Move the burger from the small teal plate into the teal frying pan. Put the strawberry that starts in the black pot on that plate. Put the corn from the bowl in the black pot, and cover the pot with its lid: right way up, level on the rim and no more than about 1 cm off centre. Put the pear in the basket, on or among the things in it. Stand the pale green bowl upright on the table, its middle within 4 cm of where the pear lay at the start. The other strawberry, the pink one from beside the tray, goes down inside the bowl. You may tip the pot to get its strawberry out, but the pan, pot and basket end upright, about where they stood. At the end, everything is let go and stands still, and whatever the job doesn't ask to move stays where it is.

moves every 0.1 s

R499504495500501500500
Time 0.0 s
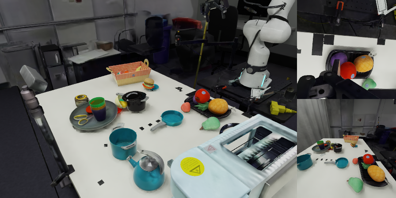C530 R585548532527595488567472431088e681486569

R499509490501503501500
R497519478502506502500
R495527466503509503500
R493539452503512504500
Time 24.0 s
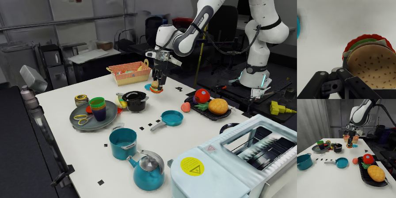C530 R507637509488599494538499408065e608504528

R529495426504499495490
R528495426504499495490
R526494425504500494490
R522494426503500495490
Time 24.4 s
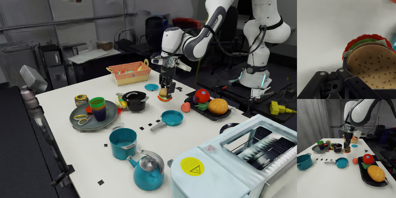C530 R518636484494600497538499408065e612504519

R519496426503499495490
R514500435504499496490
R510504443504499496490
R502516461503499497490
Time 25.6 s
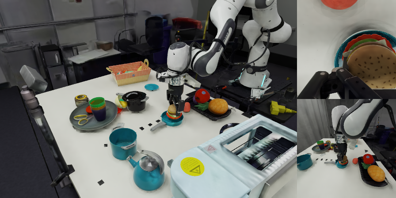C530 R528649463502600503539502408065e611513507

R490511493497500502490
R490506492497500502490
R490504492497500502490
R491504492497500502490
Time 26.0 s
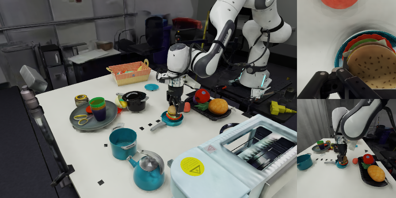C530 R527650463501600503539502408065e610514506

R491505492497500502490
R493505493
R495504496
R497502497
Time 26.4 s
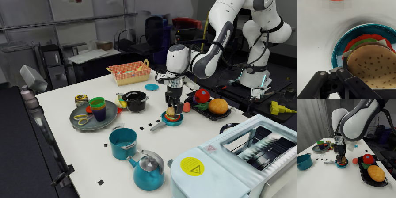C530 R525651462500600501539501408065e609515506

R499501499
R500499499
hold
hold
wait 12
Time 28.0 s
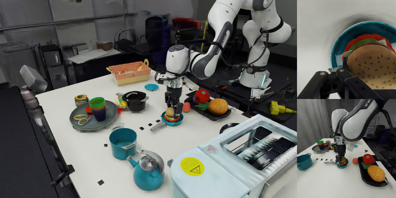C530 R525651461500600500539500408065e609515506

R501499501500500499517
R501499501500500499517
R501492501500500499517
R501484501500500500511
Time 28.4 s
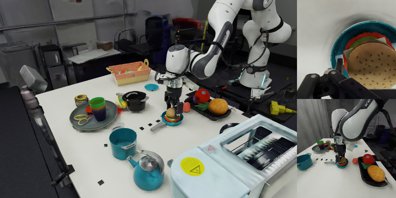C530 R525650461500600500539500408081e609515507

R501466501
R503450502
R500437506
R497430510
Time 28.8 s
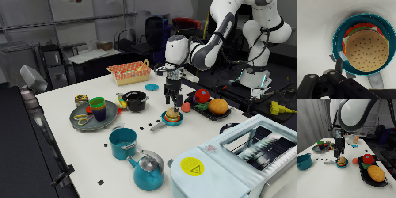C530 R523638460499600498539498408082e612510509

R485436517
R475445523502500500500
R456459531501501500500
R441471537500501501500
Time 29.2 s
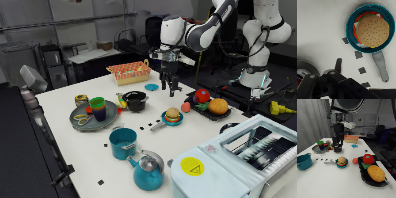C530 R515620466498600497538498408082e614505514

R428479541499501501500
R421484541498502501500
R419488537
R419490533498502500500
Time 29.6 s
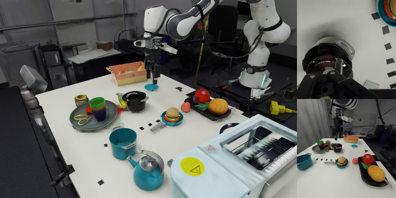C530 R495612480496600494536496407082e606510519

R425498526
R431506522
R445514515
R456519509
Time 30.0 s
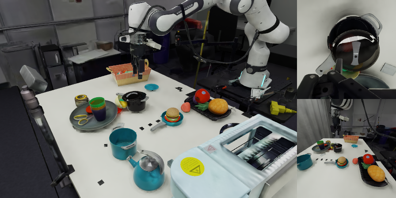C530 R478610489496600493535495407082e596522521

R471517502
R481513498
R489508497
R493505497
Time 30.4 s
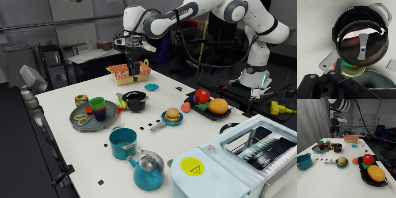C530 R473613489496600493536495407082e592530522

R495503499
R496504500
R496504500
R497503500
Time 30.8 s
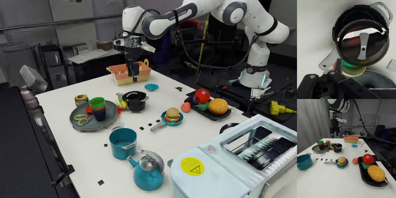C530 R473614489497600494536495407082e591532522

R498501499
hold
hold
hold
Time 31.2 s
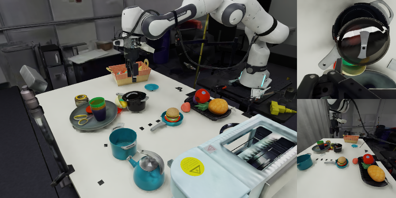C530 R472614489497600493536495407082e590533522

hold
hold
hold
hold
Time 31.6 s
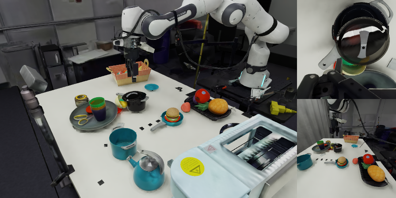C530 R472614489497600493536495407082e590533522

hold
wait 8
R501505500499501501460
R500511500499502501460
R498522499499503501462
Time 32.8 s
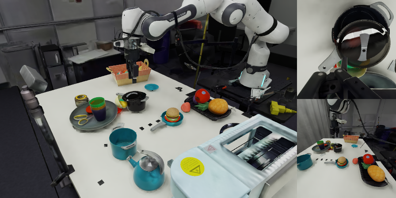C530 R473616489498600494535495406064e590533522

R495532497499503502471
R493536496499503503481
R491538495499502503491
R491534495499501503500
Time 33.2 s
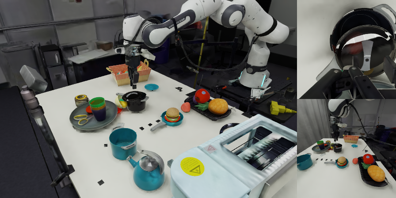C530 R474625489498600494533495406039e589535521

R490529494499501503500
R489524494499501503500
R489520494499501503500
R489514494499500504500
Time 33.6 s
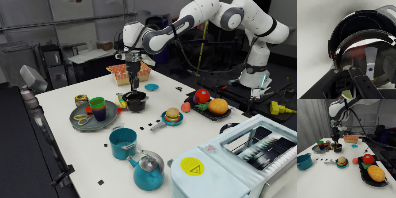C530 R474631489499600494532495405039e589538521

R488509494498500504500
R488506494498500504500
R489504495498500503500
R489504495499500503500
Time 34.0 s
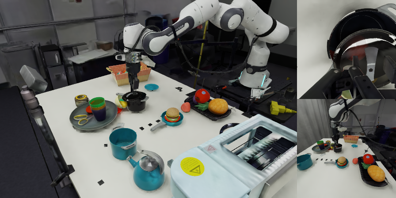C530 R474632489498600494532495405039e588538521

R490504495499500503500
R490504496499500503500
R492504497
R495502499
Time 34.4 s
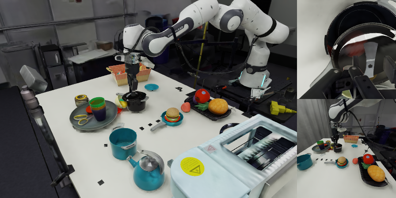C530 R472633487496600492532494405039e588540521

R497500500
R499499501
R500498502
R501499502
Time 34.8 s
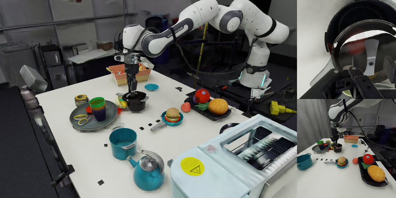C530 R471633487495600492532495405039e588541520

hold
hold
hold
hold
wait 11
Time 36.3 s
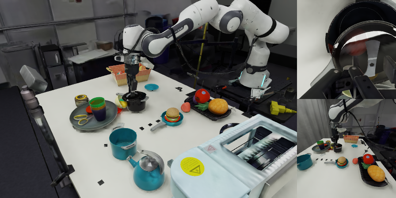C530 R471634487495600493532495406039e588541520

R501498500500500500460
R501499500500500500460
R501499500500500500464
R501498500500500500474
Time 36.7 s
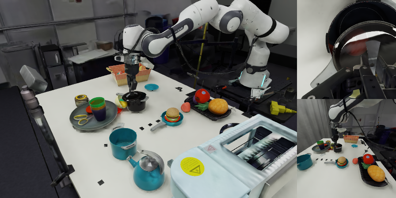C530 R471634488495600493532495406014e588541520

R501498500500500500484
R501499500500500500488
R500499499500500500488
R500499499500500500488
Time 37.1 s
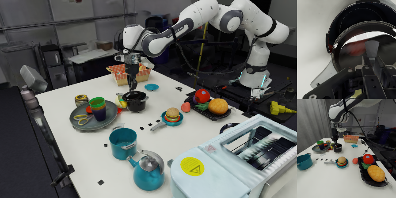C530 R471633487495600493532495406012e588540520

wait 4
R500493500
R500485500
R503477504
R507471508
R511476510500497499490
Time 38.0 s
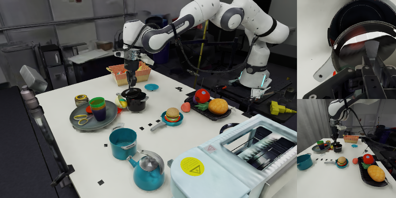C530 R470627488494599492532495406012e589537521

R514484511500494499490
R518492514500489500490
R521498517500485501490
R528501526499479503490
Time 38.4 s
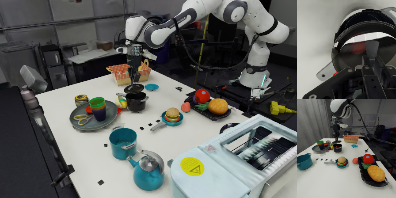C530 R474624492494600492543495410012e592529522

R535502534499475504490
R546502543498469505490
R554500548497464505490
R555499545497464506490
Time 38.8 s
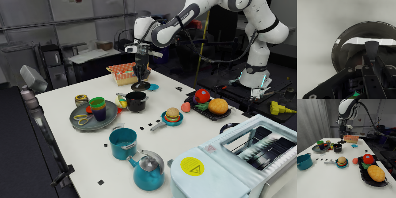C530 R484627505494599490568497427012e598516528

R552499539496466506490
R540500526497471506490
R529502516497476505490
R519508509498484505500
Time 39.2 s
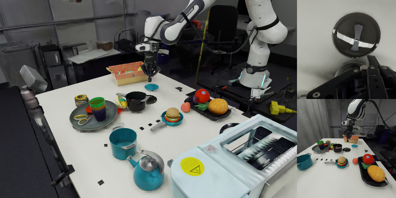C530 R497628515494599486586498449000e604506535

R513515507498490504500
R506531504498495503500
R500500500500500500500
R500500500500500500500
